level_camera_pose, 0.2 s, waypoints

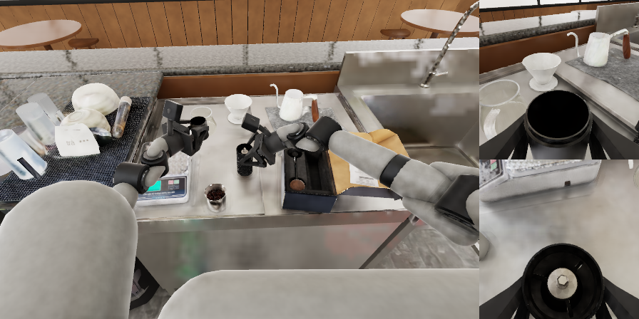R 7 499 501, -77 62 13, 17 0 99, 49. L -124 424 550, 55 13 82, 83 0 -56, 49. Base. Camera 550, -1 72 70, 100 2 0
R502625375423562513517500599049 L469606387555513582583500444049 B500500500

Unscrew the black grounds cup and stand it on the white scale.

R502627375423562513516500599030 L464608388544514589590500456030
